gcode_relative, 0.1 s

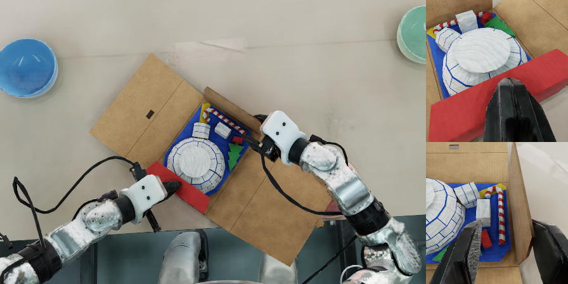R 333 -75 79, 55 67 -49, 77 -63 1, 42. L 227 77 69, 39 -78 -49, -90 -45 0, 0. Camera 140 12 826, 22 -1 -98, -5 -100 0

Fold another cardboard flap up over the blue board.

T1 G91 G1 X-1.1 Y1.5 Z-1.1 A-0.3 B0.2 C-0.2 S42.0
